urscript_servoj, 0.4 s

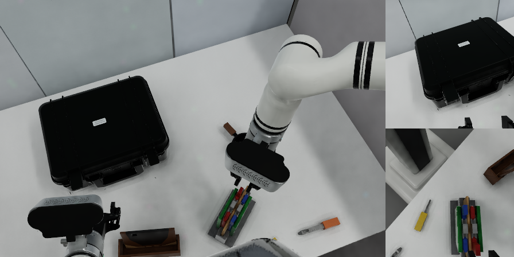R joints 51 73 -144 -83 -90 -67 95, 286 -176 153, -11 14 -98, 78 62 0, 21. L joints -38 -94 167 117 10 -83 -89, 336 122 158, 66 -9 -75, -27 -96 -12, 49. Camera 90 12 841, 45 -17 -88, -35 -94 0
servoj([0.8862, 1.2774, -2.5097, -1.4427, -1.5780, -1.1668, 1.6634]) # right
rq_move(169) # right
servoj([-0.6636, -1.6365, 2.9162, 2.0334, 0.1709, -1.4401, -1.5619]) # left
rq_move(52) # left

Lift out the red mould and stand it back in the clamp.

servoj([0.8862, 1.2786, -2.5106, -1.4427, -1.5780, -1.1656, 1.6634]) # right
rq_move(164) # right
servoj([-0.3395, -1.7742, 2.9340, 1.8293, 0.7140, -1.4150, -1.7765]) # left
rq_move(51) # left
